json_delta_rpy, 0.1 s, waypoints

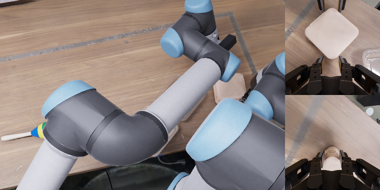R 402 -452 59, 15 9 -98, -55 83 -1, 32. L 516 -378 54, -35 -23 -91, -55 84 0, 32. Camera 7 -4 1138, 41 -10 -91, -23 -97 0

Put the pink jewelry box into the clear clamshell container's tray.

{"right": {"position": {"x": 4.8, "y": 3.0, "z": 0.0}, "rotation": {"roll": 0.1, "pitch": 0.1, "yaw": -0.1}}, "left": {"position": {"x": -4.8, "y": -3.0, "z": 0.0}, "rotation": {"roll": 0.2, "pitch": 0.2, "yaw": 1.0}}}
